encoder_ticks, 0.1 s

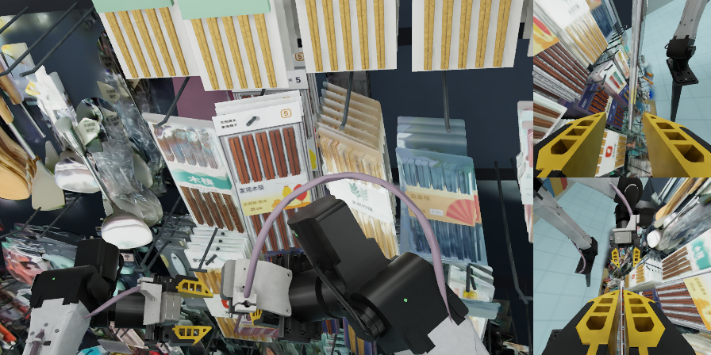R joints 48 56 86 -69 -24 -46, 105 -16 1173, 18 80 -57, 92 7 39, 3. L joints 12 52 53 -79 68 103, 159 106 1055, 27 -89 -37, -91 -11 -41, 44. Camera -248 -204 1743, 69 26 -67, 19 -96 -18
2591,2682,3030,1260,1780,1525,3,2183,2639,2646,1147,2826,3225,44

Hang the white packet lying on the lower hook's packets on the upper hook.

2585,2696,3043,1260,1766,1494,0,2192,2636,2626,1132,2823,3259,45
